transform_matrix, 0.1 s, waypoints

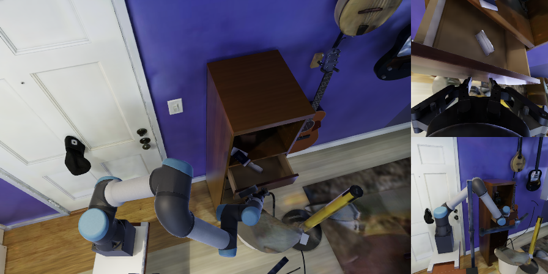R 737 212 -33, 32 62 -71, 80 22 56, 40. Camera 446 -258 1325, 1 51 -86, 100 -1 0
matrix: -0.503 0.802 0.322 0.737 0.751 0.221 0.622 0.212 0.427 0.555 -0.713 -0.033; gripper: 0.040

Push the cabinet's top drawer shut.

matrix: -0.559 0.751 0.351 0.724 0.709 0.214 0.672 0.258 0.430 0.624 -0.652 -0.037
